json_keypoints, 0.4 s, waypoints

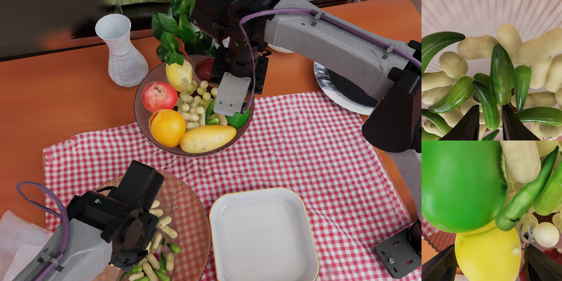R 449 -204 118, 13 -2 -99, 65 76 7, 55. L 259 118 43, 5 4 -100, 59 -81 0, 19. Camera 117 25 698, 38 -19 -91, -45 -89 0
{"right": {"points": [432.5, -201.6, 236.4, 424.4, -232.9, 114.9, 473.1, -176.0, 120.2]}, "left": {"points": [252.5, 112.8, 162.3, 270.4, 102.3, 42.5, 247.7, 133.6, 42.6]}}

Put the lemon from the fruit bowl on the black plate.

{"right": {"points": [433.9, -201.2, 229.1, 427.7, -228.9, 108.4, 468.3, -181.6, 111.6]}, "left": {"points": [252.6, 113.6, 166.0, 266.1, 109.1, 46.2, 251.7, 128.9, 46.3]}}
